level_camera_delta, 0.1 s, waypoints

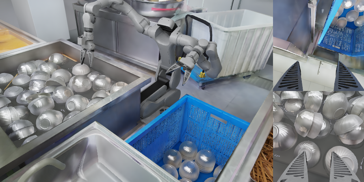R -384 708 1404, -13 95 -29, -89 2 46, 82. L 246 668 1117, -63 38 -68, 78 29 -56, 119. Camera 1484, 0 56 83, 100 0 0

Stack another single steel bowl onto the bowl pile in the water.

R554509475503498500502 L500500500500500500499
